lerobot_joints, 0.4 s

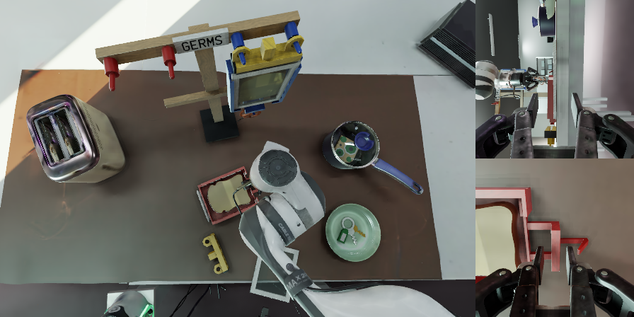R joints 29 14 2 -113 -2 127 11, 501 -88 65, -2 -2 -100, 39 -92 1, 27. L joints -117 39 -5 -120 80 83 -71, 38 -111 2, 97 -24 1, 1 0 -100, 45. Camera 470 4 763, 15 -2 -99, 0 -100 2
{"right_j1.pos": 29.4, "right_j2.pos": 14.2, "right_j3.pos": 2.0, "right_j4.pos": -113.4, "right_j5.pos": -2.3, "right_j6.pos": 126.6, "right_j7.pos": 11.5, "right_grip.pos": 31, "left_j1.pos": -116.5, "left_j2.pos": 39.3, "left_j3.pos": -4.6, "left_j4.pos": -120.3, "left_j5.pos": 79.9, "left_j6.pos": 83.0, "left_j7.pos": -70.9, "left_grip.pos": 50}

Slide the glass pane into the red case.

{"right_j1.pos": 29.2, "right_j2.pos": 16.2, "right_j3.pos": 1.9, "right_j4.pos": -115.0, "right_j5.pos": -2.5, "right_j6.pos": 131.4, "right_j7.pos": 11.5, "right_grip.pos": 31, "left_j1.pos": -116.5, "left_j2.pos": 39.3, "left_j3.pos": -4.6, "left_j4.pos": -120.3, "left_j5.pos": 79.9, "left_j6.pos": 83.0, "left_j7.pos": -70.9, "left_grip.pos": 50}
